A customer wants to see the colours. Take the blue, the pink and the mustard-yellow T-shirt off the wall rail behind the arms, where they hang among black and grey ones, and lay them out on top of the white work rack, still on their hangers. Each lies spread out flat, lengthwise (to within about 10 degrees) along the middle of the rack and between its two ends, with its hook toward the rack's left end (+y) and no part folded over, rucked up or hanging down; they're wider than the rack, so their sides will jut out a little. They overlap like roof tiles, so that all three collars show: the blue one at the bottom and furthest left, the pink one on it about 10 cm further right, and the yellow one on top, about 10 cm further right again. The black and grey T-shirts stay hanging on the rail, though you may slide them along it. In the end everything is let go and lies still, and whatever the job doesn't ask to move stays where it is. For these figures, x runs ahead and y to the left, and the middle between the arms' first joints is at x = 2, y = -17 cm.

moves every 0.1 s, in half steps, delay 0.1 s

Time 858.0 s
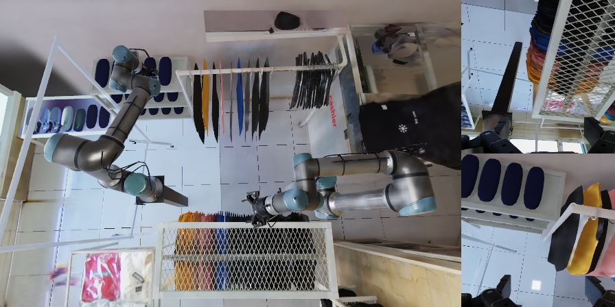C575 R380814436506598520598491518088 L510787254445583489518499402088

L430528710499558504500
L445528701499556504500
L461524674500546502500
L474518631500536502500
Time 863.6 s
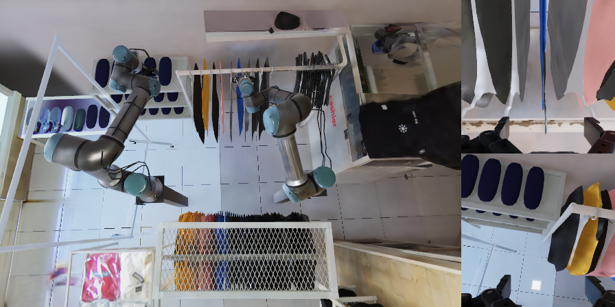C575 R380814436506598520598491518088 L516872477498573568400500496084

L500548508482500500460
L500550508480500500468
L500546508482500500482
L500546508482500498486
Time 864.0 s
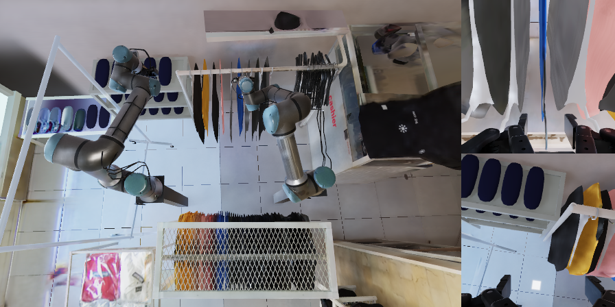C575 R380814436506598520598491518088 L516878478498578563400500496046

L500546508482500498490
L498548508482500498500
L498550508480500500500
L498550508480498500500
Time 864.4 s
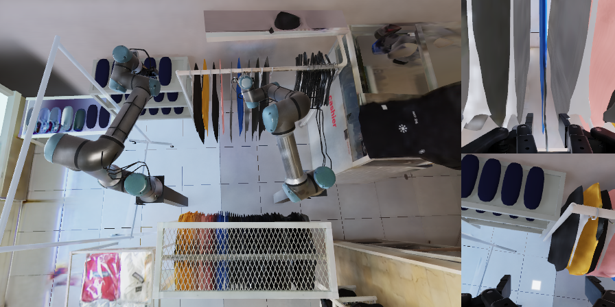C575 R380814436506598520598491518088 L516883479498582557400501496034

L500550508480498500500
L500548508482498500500
L500544508482500498500
L501540506484500499500
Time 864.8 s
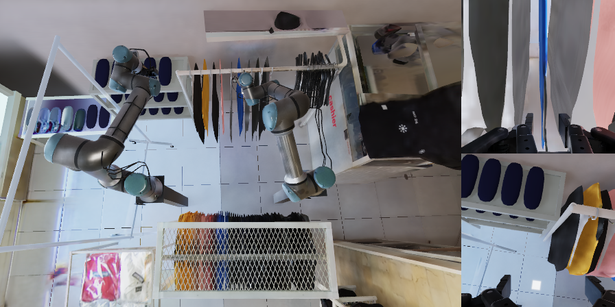C575 R380814436506598520598491518088 L516888480498586550400500496034

L501536506486500499500
L499534504486500499500
L499530504488500499500
L499528504488500499500
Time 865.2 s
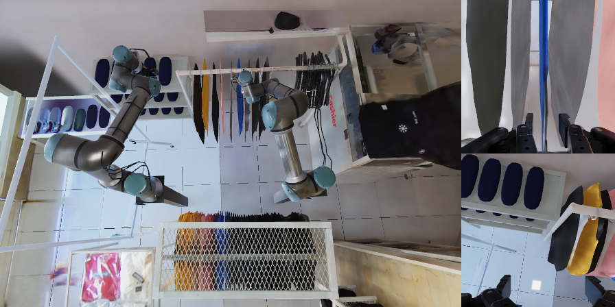C575 R380814436506598520598491518088 L516893481498590544400501496034

L499526504490500500500
L501522504492500500500
L502520502492500500500
L502518502494500501500
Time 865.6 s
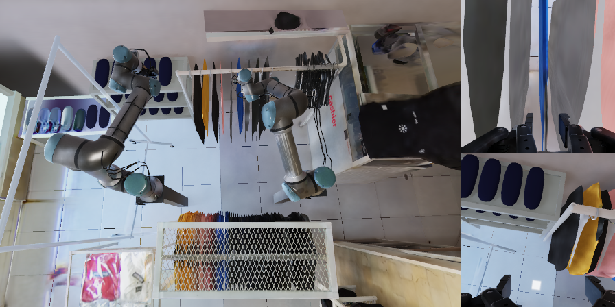C575 R380814436506598520598491518088 L515896481499592540400500496034

L500518502494500501500
L500516502494500501500
L500514502
L500512502494500499500
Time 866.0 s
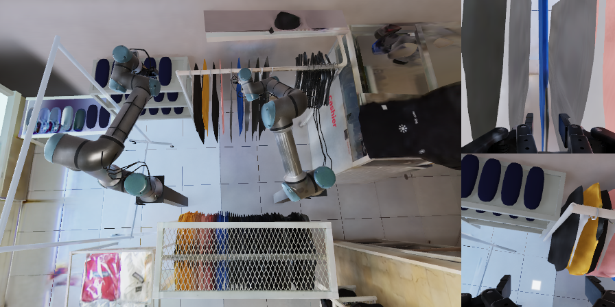C575 R380814436506598520598491518088 L515898482498593538400500496034

L500512502
L500512500
L502510500496498499500
L502510500
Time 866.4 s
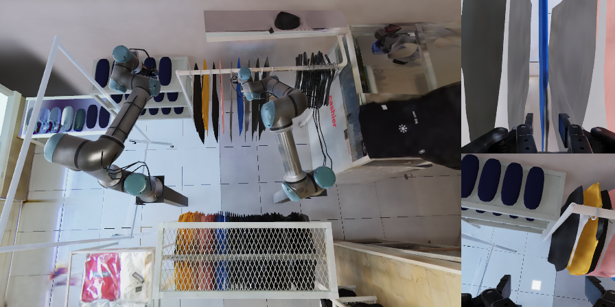C575 R380814436506598520598491518088 L515899482499593536400500496034

L502510500496498501500
L500510502
L500508500
L500508502
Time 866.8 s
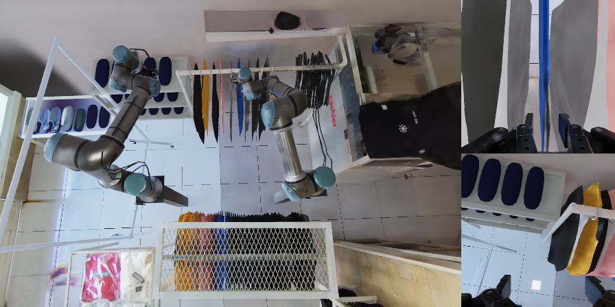C575 R380814436506598520598491518088 L515901482498594535400500495034

L500508502
L500508502
L502508502
L502506500
